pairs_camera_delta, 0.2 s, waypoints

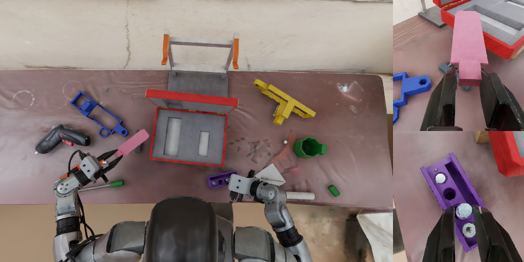R 117 171 786, -61 -7 79, 30 -94 15, 15. L -258 79 742, 72 -52 47, 63 77 -11, 20. Camera 860, 2 -17 -98

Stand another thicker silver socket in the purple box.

R: position x=-2 y=+2 z=+1 rotation rx=-0.2 ry=+0.0 rz=+0.6 grip=-15 | L: position x=+0 y=+0 z=+0 rotation rx=+0.3 ry=+0.0 rz=-0.1 grip=-20
